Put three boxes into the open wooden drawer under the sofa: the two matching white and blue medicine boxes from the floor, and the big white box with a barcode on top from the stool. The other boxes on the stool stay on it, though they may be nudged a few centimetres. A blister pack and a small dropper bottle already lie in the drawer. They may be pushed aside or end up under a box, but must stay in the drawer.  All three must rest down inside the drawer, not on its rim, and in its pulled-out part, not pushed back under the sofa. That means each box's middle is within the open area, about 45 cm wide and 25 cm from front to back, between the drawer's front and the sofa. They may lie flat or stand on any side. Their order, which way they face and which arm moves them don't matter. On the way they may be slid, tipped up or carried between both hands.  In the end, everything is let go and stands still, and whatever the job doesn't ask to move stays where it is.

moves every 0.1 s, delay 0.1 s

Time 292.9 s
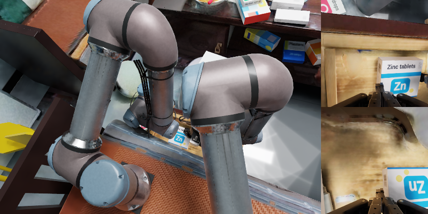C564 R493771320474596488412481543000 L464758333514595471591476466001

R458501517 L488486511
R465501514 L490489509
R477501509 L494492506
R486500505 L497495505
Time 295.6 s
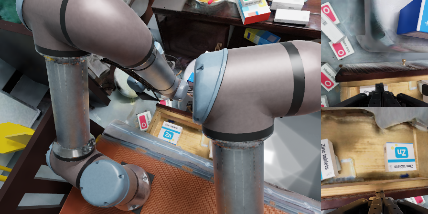C564 R504739344473596497414478546000 L476729366509597479590483459001

R571430579506506500500 L548449579507507502500
R569433581506506500500 L551454580507507502500
R568437581506506500500 L552459581507507502500
R565451578506506500500 L553472579507506502500
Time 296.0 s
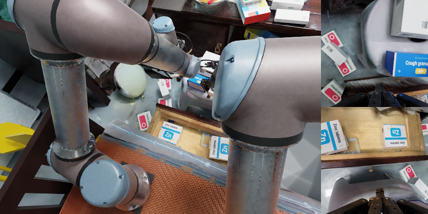C564 R521723363473596502417475549000 L488716385507599485588487454001

R563465576506505500500 L552485577506506502500
R555484567505504500500 L548500569505505501500
R549501558503504500500 L544511561503504501500
R538509544502503500500 L534515547502503501500
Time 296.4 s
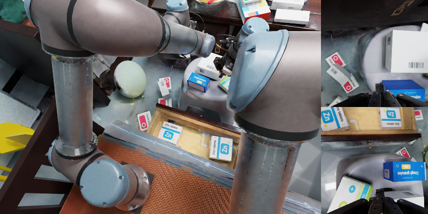C564 R536713381473596508419473552000 L500711404505599490585490449001

R528511533 L526516535
R518509521 L516512522
R511506512 L509509512
R506503506 L505506506
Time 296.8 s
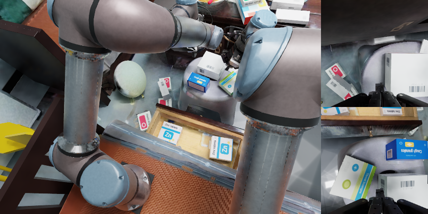C564 R543716390473596510420472553000 L507714413504600491585492447001

R503501503 L502504502
R502500502 L501503501
L501502500
L500502500
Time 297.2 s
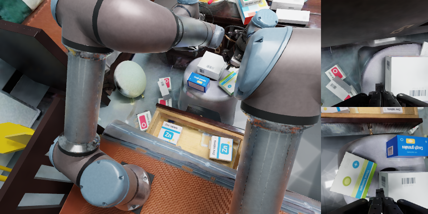C564 R544716391473596510420472553000 L508715414504600491584492447001

hold
L500502499
L500502499
L500502499
L500502499
L500502499
L500502499
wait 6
R500504500 L500503500
R499507501 L501506500
R499516501 L501515500
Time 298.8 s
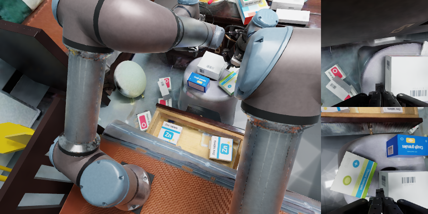C564 R545716392473596510420472553000 L508716414504600491584492447001

R498524502 L502523499
R497528503 L503529498
R496531504 L504531498
R493526506 L507526496
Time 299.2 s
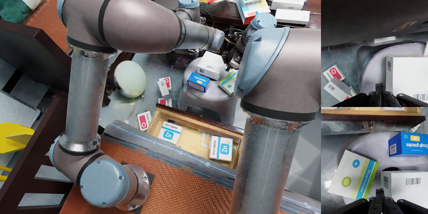C564 R544721392473596510420472553000 L508721414504600491584492447001

R490520507 L510520494
R488513508 L512513493
R487507509 L513507492
R489504507 L510504493
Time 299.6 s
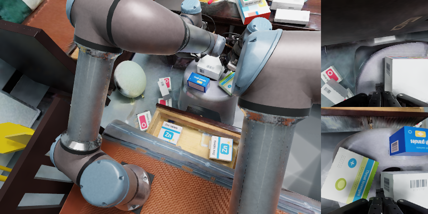C564 R542726393473596510420472553000 L510726413504600491584492447001

R492502506 L508502494
R495501504 L505501496
R496500502 L503500497
R497493502 L503493497
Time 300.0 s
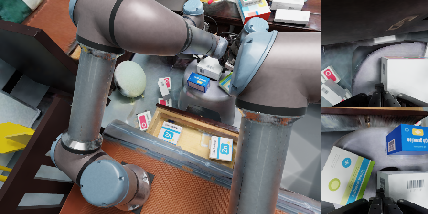C564 R541727394474596510420472553000 L512726412504600492584492447000

R497486502 L503487497
R496472499 L502473494
R495458497 L501459493
R490444485500499501500 L496446481499500499500
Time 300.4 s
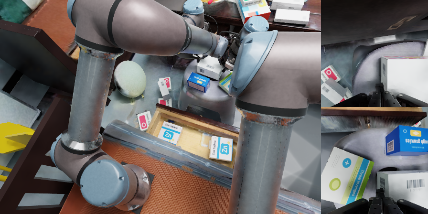C564 R541725394474596510420473554000 L512724411503600491585492447000

R485435474499499502500 L492436470498500500500
R484439471 L491440467
R484447471 L491447468497500500500
R488463479 L494463476
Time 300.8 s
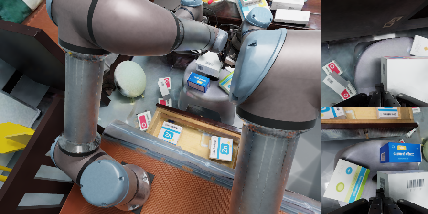C564 R539711389473596509420473553000 L510711406503599490585492447000

R491476487 L498476484
R494486493 L500486490
R495492497 L502492494
R496495499 L503495496
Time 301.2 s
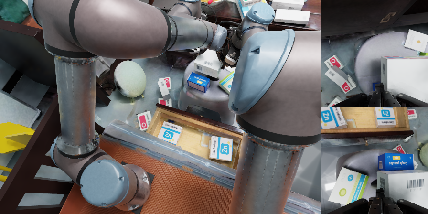C564 R537705385472596508420472553000 L508704402503599489585492447000

R496496500 L503497497
R496497501 L503497498
R497497501 L503498498
R497497501 L503498498
R497497501 L503498498
R497497501 L503498498
R497497501 L503498498
R497497501 L503497498
R497498501 L503497498
R497498501 L503497498
R497498501 L503497498
R494498492499499501500 L500498489499499499500
R491498484499499502500 L497498480
R483498460498497504500 L488498455496497499500
R476498439497496505500 L481498434494496498500
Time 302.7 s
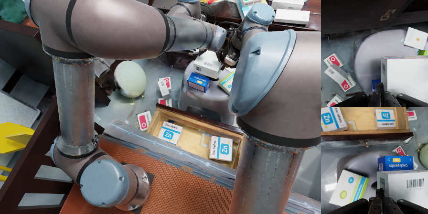C564 R536704383472596507420472553000 L507704399503599488585491448000

R470498420497495506500 L474499413492494498500
R466498407497495507500 L469499399491494498500
R463500400496494507500 L466500392490493498500
R462501397496494507500 L464502388490493498500
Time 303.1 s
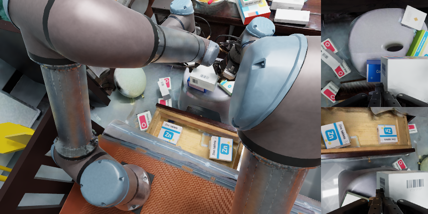C564 R530704365468595503419471551000 L501704381504598483587488452000

R465513402496495508500 L467513393490493497500
R467524408496495508500 L469524400490493497500
R471539417495496508500 L473540410490493497500
R474552425495496508500 L477552417490494497500
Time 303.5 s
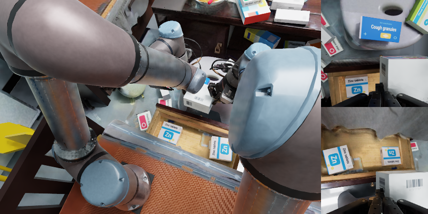C564 R522707341462592498419468549000 L492707355507597475589483459000

R476561430495497508500 L479561423490494497500
R477567432494497508500 L480567426489494497500
R480570441495497507500 L483570435490495497500
R482571449496498506500 L486571444492495497500
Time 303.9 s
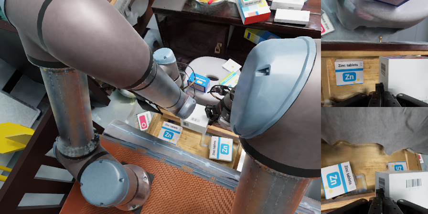C564 R516722324456590493420465548000 L486722337510594467591478465000

R487573463497498504500 L491572459494497498500
R490574475498499503500 L494573472496498498500
R493574484 L497573482
R495574491 L499574489
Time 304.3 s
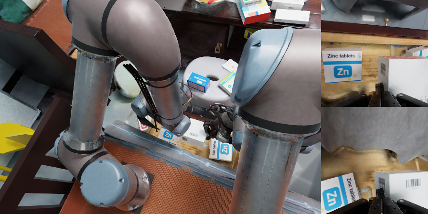C564 R513739314453588489420464548000 L483739326512592462592475469000

R496568495 L500567493
R496561496 L501560494
R496548495 L499547494
R496537493 L498536493
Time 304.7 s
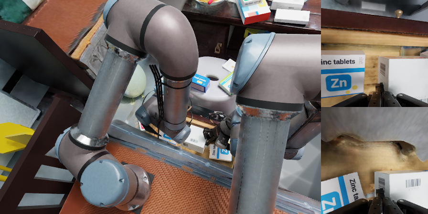C564 R512756312453588489420464548000 L482756324512592462592475469000

R500525492 L495524495
R503516492 L493516497
R505509493 L492509499
R507505495 L491505501
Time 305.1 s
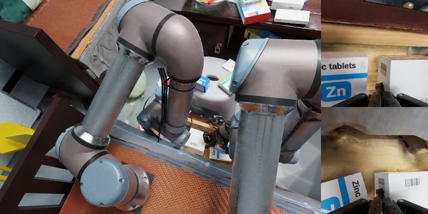C564 R512763310453587489421463548000 L481763322513591461591474469000

R505503496 L493502502
R504502497 L496501502
R502501498 L498500501
L499500501
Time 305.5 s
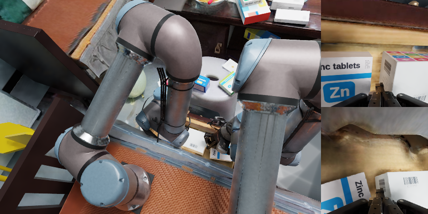C564 R513764309453587489421463548000 L480764323513591462591474469001

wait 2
R501495500 L499495501
R502490500 L499490502
R506475503 L498475506
R509460506501500499500 L497460510
R518444509501499497540 L494444520502500500540
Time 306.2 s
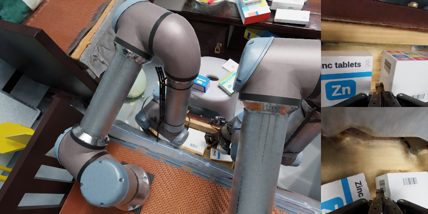C564 R514762309453587489421463548000 L479762323513591461591474469001

R527431512502499495540 L490431527504500500540
R537421516502498491540 L486421538506500499540
R546414519503497489540 L482414545507500499540
R549414520503497487540 L480414549508500499540
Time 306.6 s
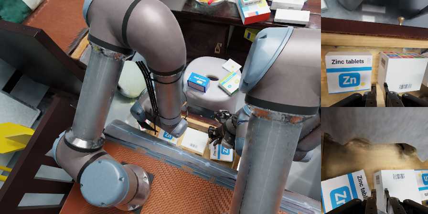C564 R520746312456589489419466547024 L478746329513592464591475468022

R551415520503497487540 L479416549508500499540
R542430516502498489540 L481430541507500499540
R534444513502498491540 L485444533506500499540
R522463508501499494532 L490462522504500499535
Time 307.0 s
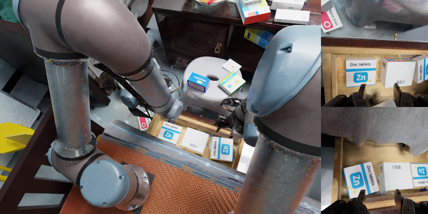C564 R531727316466593490414473544063 L473727341514594469591476467060

R514477506501499496517 L494477514502500500520
R508487504501500498508 L497487508501500500508
R504493503501500499507 L499493504501500500507
R502496502 L499496502
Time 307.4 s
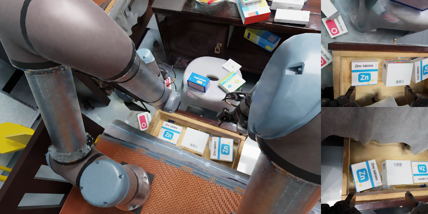C564 R535720317470595491413476543087 L471720345514595471591476466088

R501498502 L500498502
R501498501
hold
hold
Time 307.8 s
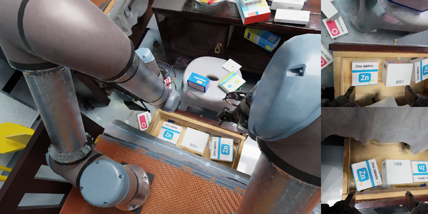C564 R536720318470595491413476543088 L471720345514595472591477466088

hold
hold
hold
hold
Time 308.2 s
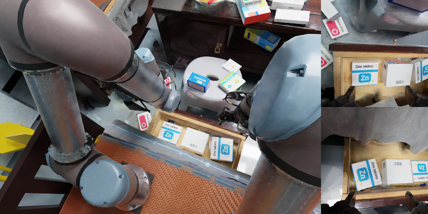C564 R536720318470595491413476543088 L471720345514595472591477466088

hold
hold
hold
hold
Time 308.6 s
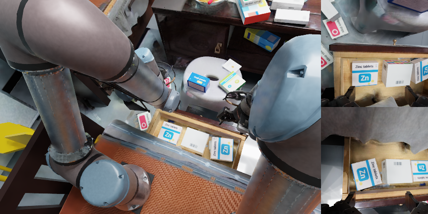C564 R536719318470595491413476543088 L471720345514595472591476466088

hold
hold
hold
hold
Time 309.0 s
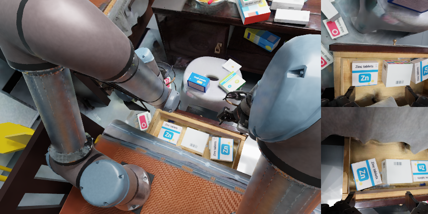C564 R536719318470595491413476543088 L471720345514595472591476466088

done
